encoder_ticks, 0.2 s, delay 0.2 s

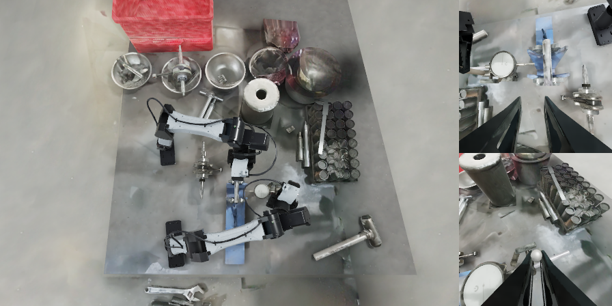R joints 8 118 114 -56 -36 -44, 480 -65 223, 33 64 -70, 88 -47 -1, 14. L joints -19 104 108 -79 30 78, 334 27 241, 5 -54 -84, -98 14 -14, 36. Camera 262 -113 1280, 3 20 -98, 99 -13 0
2134,3388,3350,1408,1634,1544,14,1837,3235,3276,1148,2386,2936,36

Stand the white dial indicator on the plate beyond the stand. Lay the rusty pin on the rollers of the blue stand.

2140,3362,3316,1412,1639,1538,0,1855,3219,3274,1133,2423,2961,38
